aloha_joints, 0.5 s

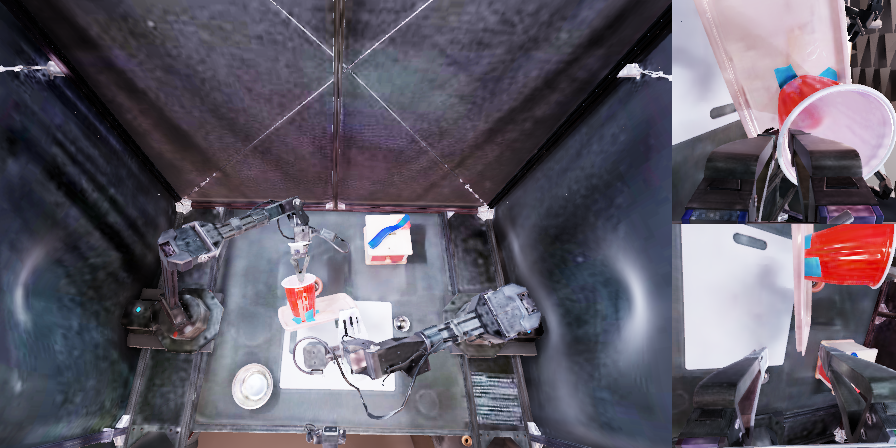R joints 20 11 -25 -24 94 4, -66 -26 311, 33 25 -91, 91 17 37, 47. L joints 42 23 0 -55 105 38, 94 96 209, -90 -15 -41, -42 -1 91, 6. Camera -164 3 1142, 42 -1 -91, 1 -100 1
[0.736, 0.402, -0.009, -0.956, 1.836, 0.656, 0.10, 0.347, 0.194, -0.438, -0.413, 1.649, 0.070, 0.73]

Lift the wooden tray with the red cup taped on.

[0.687, 0.432, -0.033, -1.050, 1.847, 0.629, 0.00, 0.337, 0.199, -0.398, -0.413, 1.614, 0.070, 0.72]
